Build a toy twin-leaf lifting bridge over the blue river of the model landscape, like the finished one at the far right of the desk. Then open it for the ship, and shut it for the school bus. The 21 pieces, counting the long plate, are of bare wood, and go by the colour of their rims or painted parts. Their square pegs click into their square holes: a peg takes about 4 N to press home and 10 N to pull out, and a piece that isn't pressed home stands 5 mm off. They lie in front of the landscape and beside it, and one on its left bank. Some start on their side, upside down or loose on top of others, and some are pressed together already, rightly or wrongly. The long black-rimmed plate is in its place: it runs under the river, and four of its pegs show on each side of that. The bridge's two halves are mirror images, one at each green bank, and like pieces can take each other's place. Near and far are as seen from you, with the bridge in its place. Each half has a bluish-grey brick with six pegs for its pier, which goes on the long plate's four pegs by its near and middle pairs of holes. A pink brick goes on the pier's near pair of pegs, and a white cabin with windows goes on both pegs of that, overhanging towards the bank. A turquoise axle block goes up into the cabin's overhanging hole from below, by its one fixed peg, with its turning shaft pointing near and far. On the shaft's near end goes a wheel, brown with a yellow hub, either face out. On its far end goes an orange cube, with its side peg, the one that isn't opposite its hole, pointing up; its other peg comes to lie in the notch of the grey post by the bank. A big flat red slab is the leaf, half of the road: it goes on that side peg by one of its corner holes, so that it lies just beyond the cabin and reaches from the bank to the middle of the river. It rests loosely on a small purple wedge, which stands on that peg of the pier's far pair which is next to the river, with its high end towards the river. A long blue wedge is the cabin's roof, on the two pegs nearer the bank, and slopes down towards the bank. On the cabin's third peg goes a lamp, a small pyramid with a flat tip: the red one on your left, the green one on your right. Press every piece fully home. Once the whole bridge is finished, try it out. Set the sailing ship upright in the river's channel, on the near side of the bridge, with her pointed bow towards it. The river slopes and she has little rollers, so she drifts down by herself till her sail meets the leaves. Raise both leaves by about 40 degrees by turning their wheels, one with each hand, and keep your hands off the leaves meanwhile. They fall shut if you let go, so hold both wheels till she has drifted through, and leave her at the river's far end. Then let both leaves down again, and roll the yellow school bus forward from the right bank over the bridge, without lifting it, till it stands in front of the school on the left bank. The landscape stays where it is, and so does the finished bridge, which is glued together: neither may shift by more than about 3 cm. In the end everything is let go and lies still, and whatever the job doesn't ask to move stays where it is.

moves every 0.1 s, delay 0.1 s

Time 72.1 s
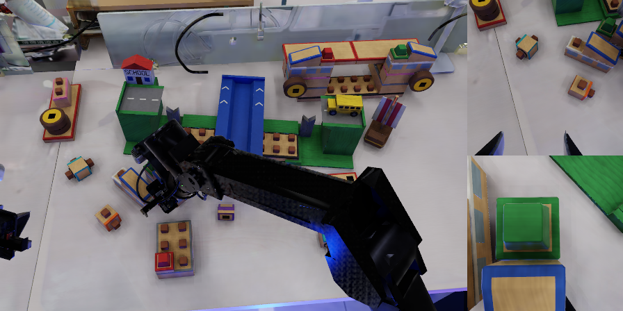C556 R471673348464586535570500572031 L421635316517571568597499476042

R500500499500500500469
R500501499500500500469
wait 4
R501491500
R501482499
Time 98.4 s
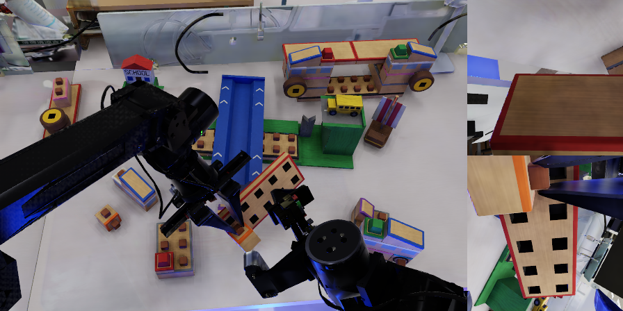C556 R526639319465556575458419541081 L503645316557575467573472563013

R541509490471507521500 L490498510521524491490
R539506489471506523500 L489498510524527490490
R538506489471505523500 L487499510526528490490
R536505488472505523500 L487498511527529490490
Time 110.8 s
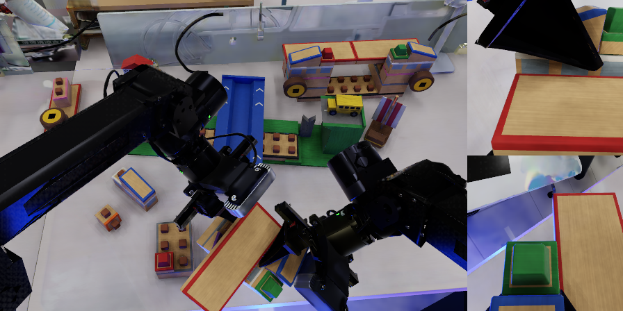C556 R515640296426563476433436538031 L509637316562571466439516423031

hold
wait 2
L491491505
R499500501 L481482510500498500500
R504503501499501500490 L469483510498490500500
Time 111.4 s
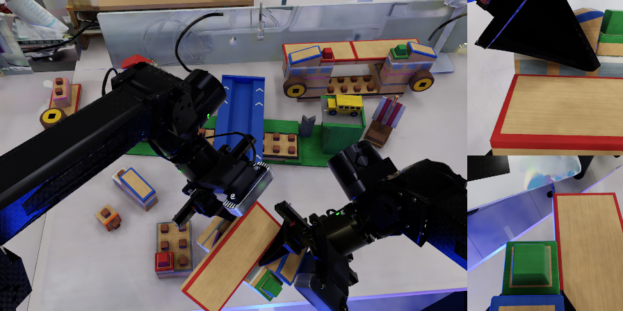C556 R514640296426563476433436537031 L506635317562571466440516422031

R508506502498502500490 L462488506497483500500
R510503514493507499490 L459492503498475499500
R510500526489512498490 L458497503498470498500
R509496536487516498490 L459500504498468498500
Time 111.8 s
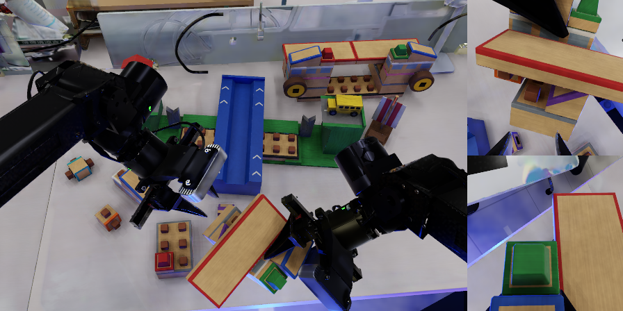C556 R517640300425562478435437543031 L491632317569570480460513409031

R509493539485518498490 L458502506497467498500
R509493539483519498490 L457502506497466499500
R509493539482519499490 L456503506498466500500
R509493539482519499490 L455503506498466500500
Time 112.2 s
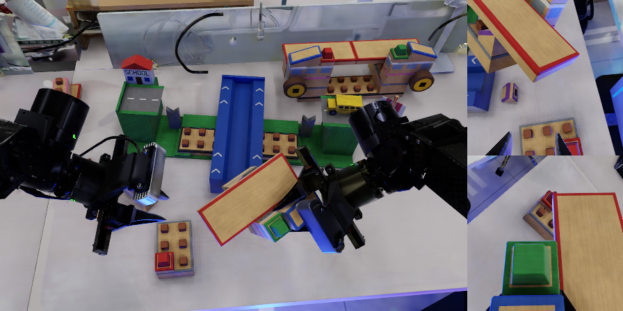C556 R520637319422561487449449569031 L473632316573568512507510401031

R509493539482519498490 L454503507497466500500
R509493539482519498490 L453503506497466499500
R510493539482520499490 L452503505497466499500
R510494539482520498490 L452503505497466500500
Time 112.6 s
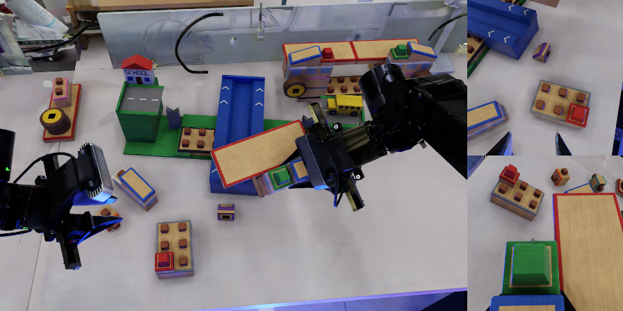C556 R523633337421561495467464587031 L455633316563567540549506413031

R510494539482520498490 L452504505497465500500
R510495539482520498490 L451504504497465500500
R511496540482520497490 L450503504497466500500
R511502538483518497490 L452503504497467500500
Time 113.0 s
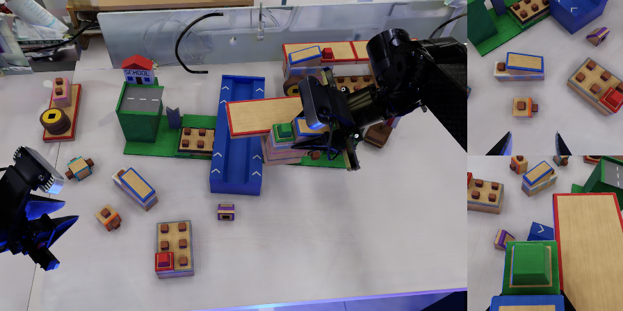C556 R525630351421561501486480597031 L439634316544568558578502438031

R511508536484517496490 L454503503497469500500
R509524530489512496490 L462502502498475500500
R507536525493507496490 L469502502498480501500
R505535521497503497490 L481501502499488501500
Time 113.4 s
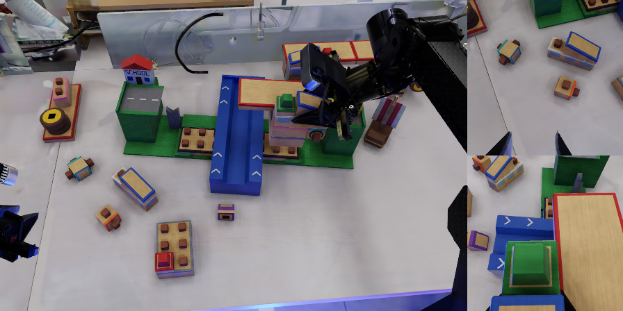C556 R527636366422562505503496600031 L423635315521571567596499471031

R504528519499502497490 L490500503500494502500
R503514511 L495500503501498502500
R503505505 L495500503
R503502501 L496499502
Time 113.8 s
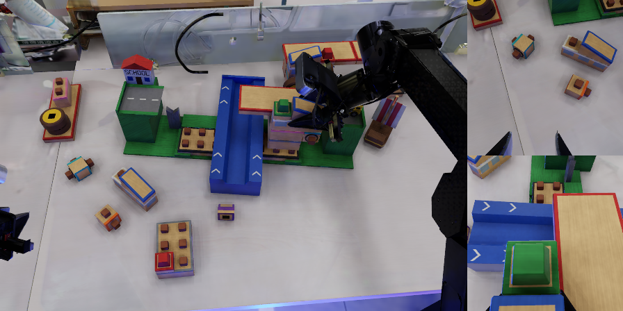C556 R528642370422563505504497600031 L422635315518571568597499475031

R503503501 L496499502
R503504500499501498490 L497500502
R503504500499501497490 L498500502
R503504500
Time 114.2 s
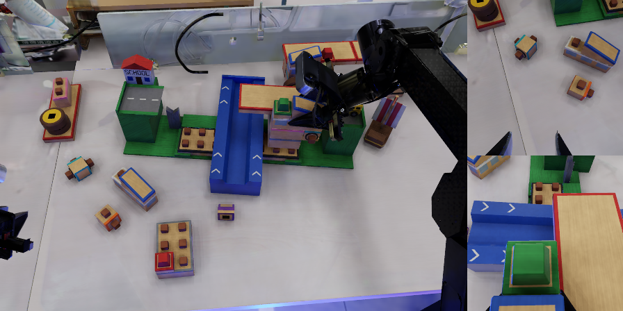C556 R528642371423563505504496600031 L421635316517571569597500476031

R502503500
hold
hold
hold
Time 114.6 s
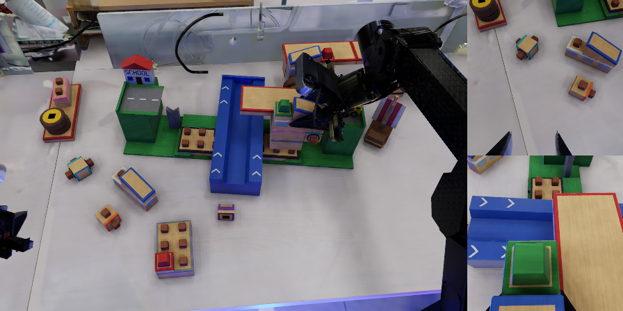C556 R528643370424565505504497600031 L421635316517571569597500476031

hold
R500503500499501500490
R500506501
R500508501
R500508501
R500507500
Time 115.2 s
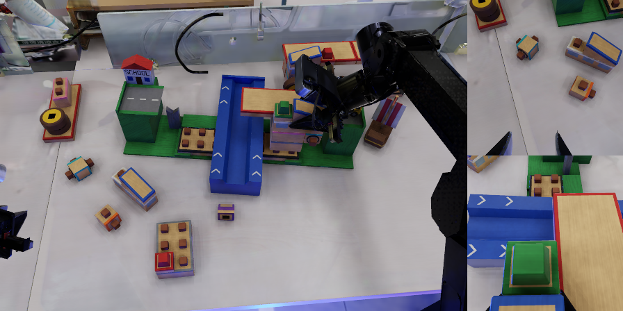C556 R528644371424565505505498600031 L421635316517571569597500476031

R500506500
R501505500
R502505500
R502503500
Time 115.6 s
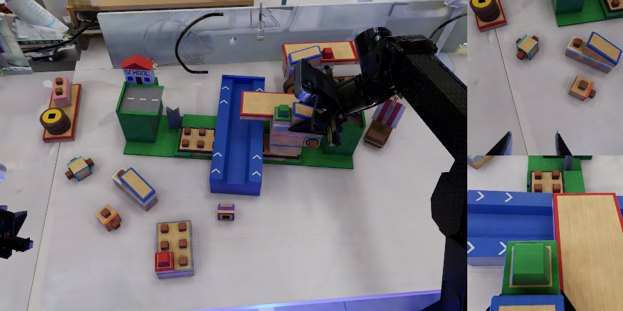C556 R528647370424565505505498600031 L421635316517571569597500476031

R502501499
R501500499
hold
hold
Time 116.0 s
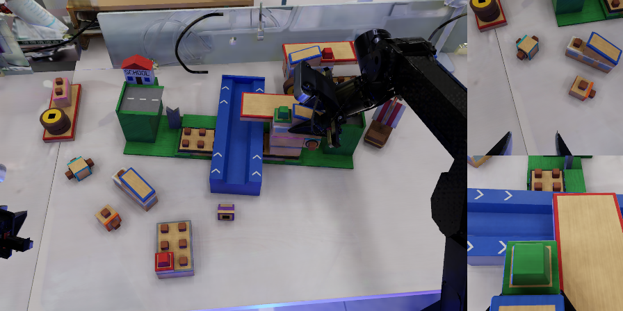C556 R528648370424565505505498600031 L421635316517571569597500476031

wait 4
R499500500
R498501501
R500504501498500499490
R502508501497501498490
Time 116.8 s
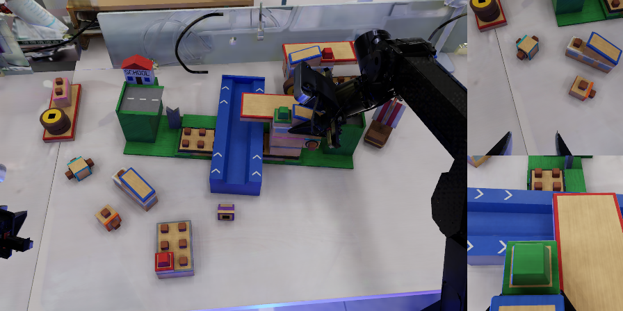C556 R528648370424565505505498600031 L421635316517571569597500476031

R503512500497501497490
R504515499497501497490
R505517499496502496490
R506519498495502495490
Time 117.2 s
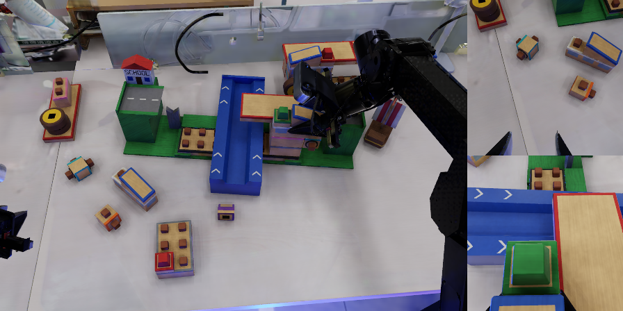C556 R528648371424564505505499600031 L421635316517571569597500476031

R507523498495502493490
R508526498494502492490
R510528497494502491490
R511531496493503490490
R511534495492503489490
R512537495491503488490
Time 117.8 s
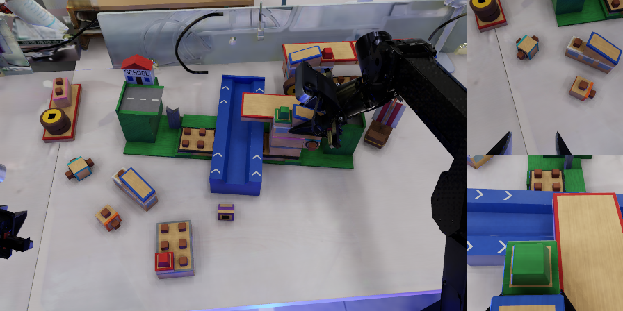C556 R529648371423564505505499600031 L421635316517571569597500476031

R514540494490503487490
R515543493490504486490
R516545493490504485490
R517548492489504483490
R518551492488504482490
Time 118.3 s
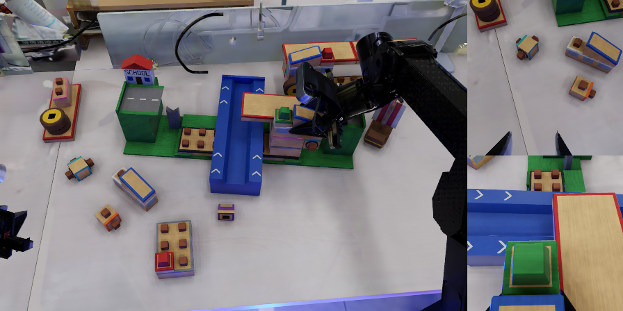C556 R529648370423563505505498600031 L421635316517571569597500476031

R520554491487504481490
R521557490486504480490
R522559489486504480490
R523561488486505479490
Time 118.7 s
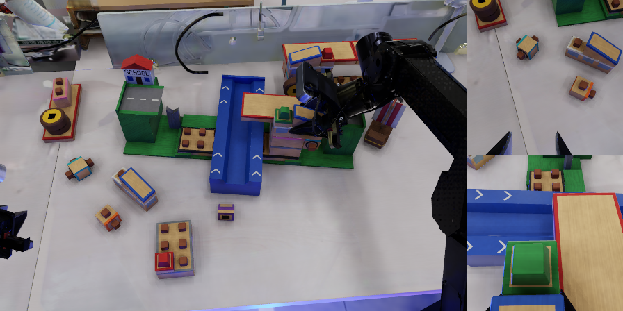C556 R529648371422563505506499600031 L421635316517571569597500476031

R524563487485505477490
R525565487484505476490
R527566485483505475490
R530567484483505474490
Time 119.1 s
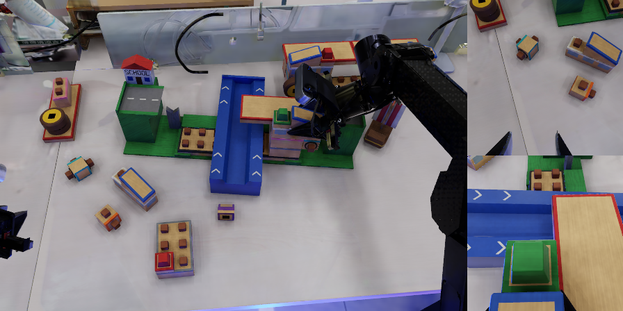C556 R528649371422562505506500600031 L421635316517571569597500476031

R530567484483505474490
R530567484483505474490
R530566484483505474490
R530566484483505474490
R530567484483505474490
R530567484483505474490
R530567484484505474490
R530566484484505474490
R530566484483505474490
R530567484483504474490
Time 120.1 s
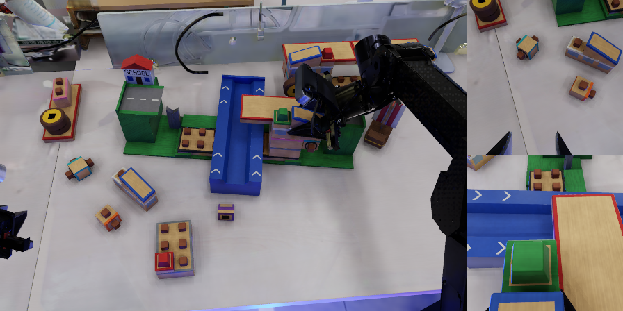C556 R528649371422562505506500600031 L421635316517571569597500476031

R530567484483504474490
R530566484484505474490
R530566484484505474490
R500500500500500500490
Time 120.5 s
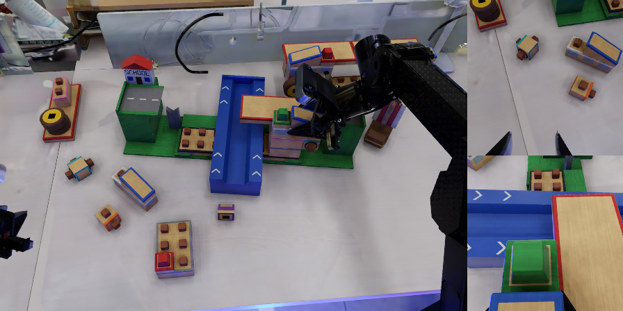C556 R528649371422562505506500600031 L421635316517571569597500476031

hold
R501510498497500498490
R502510497496501498490
R502506497496501498524
R502502497497501498524
R502502498497500498519
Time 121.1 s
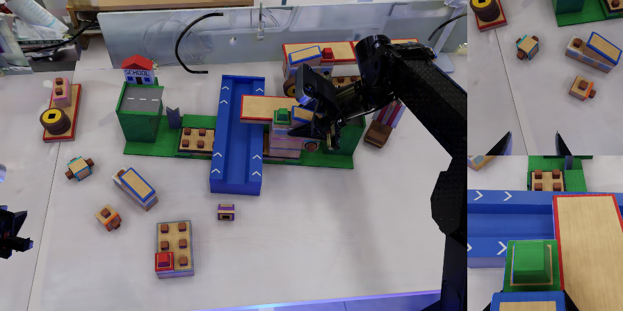C556 R528649370422562504506501600051 L421635316517571569597500476031

R501503500
R501507499
R502510499497501498500
R502510499497501498500
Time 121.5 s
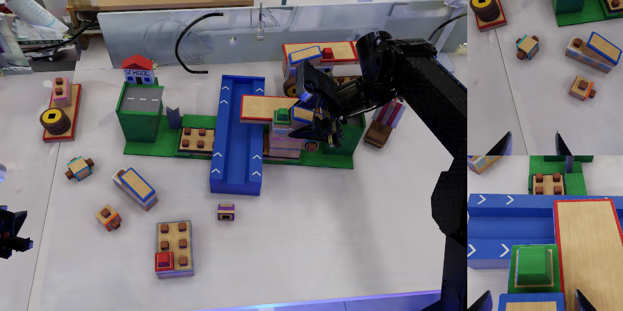C556 R528647370422562504506501600053 L421635316517571569597500476031

R502509499
R502509499
R502507500
R501505500
R501502500
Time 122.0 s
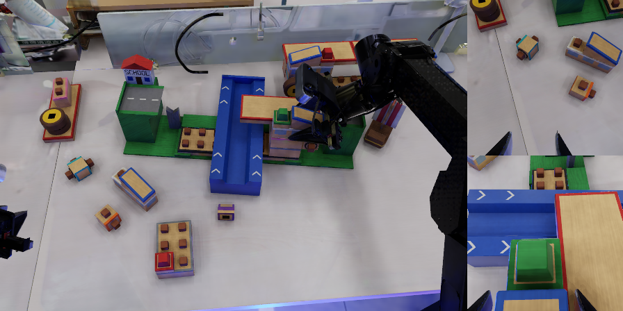C556 R529649370423563503506502600053 L421635316517571569597500476031

hold
hold
R512491499 L507502498500509505506
R523481497 L514505496501518511506
R529468494499500500500 L522508493501527518500
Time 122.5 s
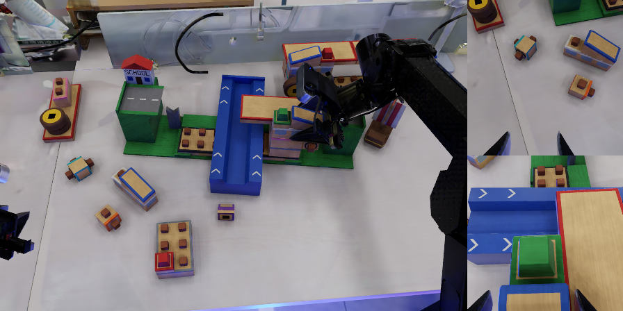C556 R532647370423564503507503600053 L423636316519572567594506467036

R528460491498501500500 L525510492502533522500
R504466483491507497500 L526512491502536524500
R481476476484512495500 L527513491502537525500
R465483472480516493500 L527512490502538526500
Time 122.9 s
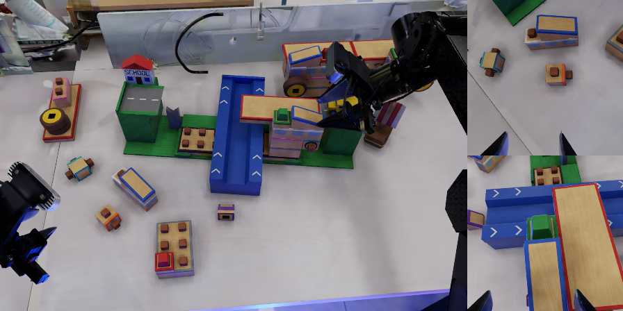C556 R536635365427568503515513598053 L434640313526577558565530430036

R461488472479520492500 L526512490503538526500
R461495474478522490500 L525511491503538525500
R461498475477523490500 L525510492503538525500
R462501474477524490500 L525509492503538526500
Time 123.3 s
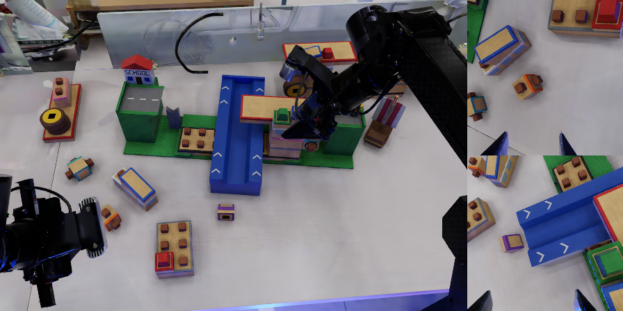C556 R520632353436577499541535584053 L445645310527585545511544411036

R463502473477524490500 L525509492504537525500
R462504474478523490500 L524510492503537525500
R462506474478523490500 L524510492503537525500
R462511474477523490500 L524510492503537525500
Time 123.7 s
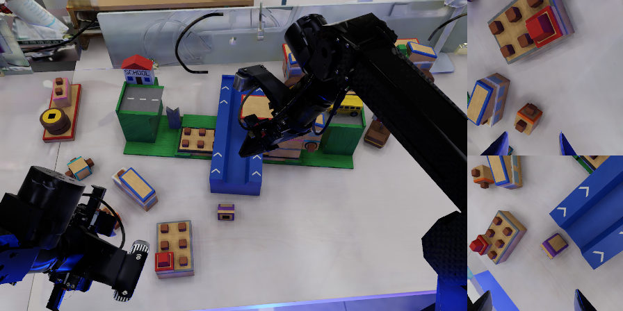C556 R505634342447584491566548558053 L456649308519591536454541421036

R463514473477523490500 L523510493503538526500
R463515473478522490500 L523509493503538526500
R462516474478522490500 L523509492503538525500
R463519474478522490500 L521510493503535524500
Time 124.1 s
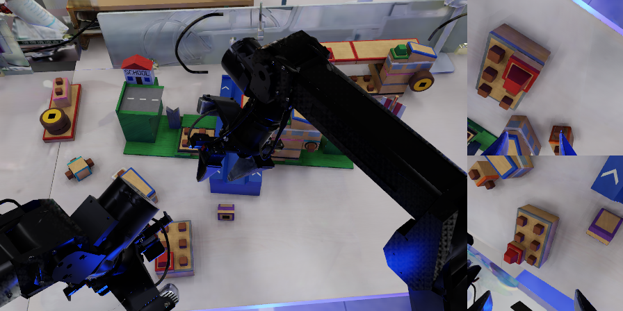C556 R490640330455587480584549523053 L468653305507595532412521457036

R463521474478521490500 L518511495503533523500
R466524477481519492500 L510514501502522516500
R469527478483517494500 L503518505501512509500
R478526486490511497500 L500511504501505504500
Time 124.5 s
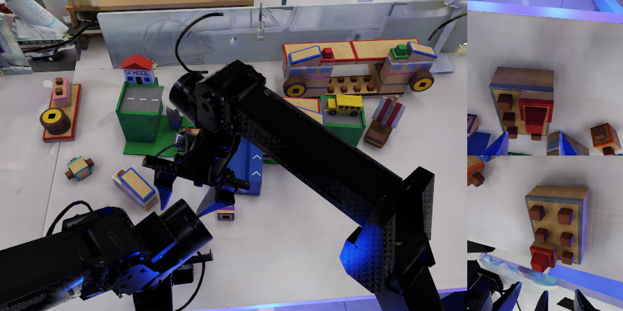C556 R479649321460586469591540494053 L473658304498595532401503485036

R485526492495506499500 L498504502501502502500
R492514499498503500500 L497500501
R495504501 L497500500
R498499500 L497500499
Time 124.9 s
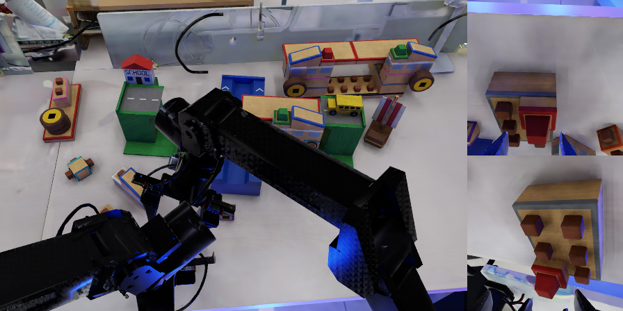C556 R475657318460585466592536484053 L474660305497594533401502488036

R498498500 L497499499
R498498500 L497500499
R499498500 L498500499
hold
